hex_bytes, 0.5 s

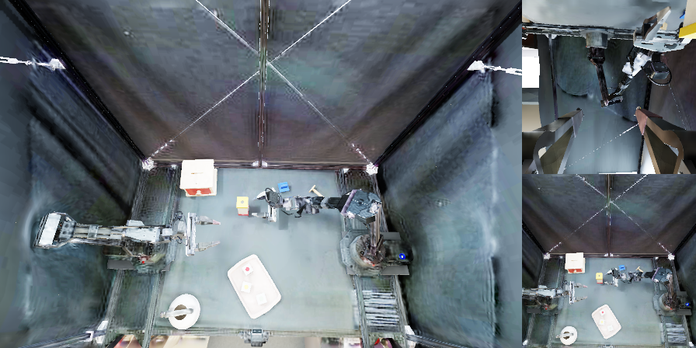R -9 1071 361, -94 33 2, -2 -1 -100, 61. L -147 909 204, 99 8 7, -7 4 100, 61. Camera 1144, 2 90 44, 100 -2 0

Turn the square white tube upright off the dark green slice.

7F77EA8D68077FB803000800800800800800800000
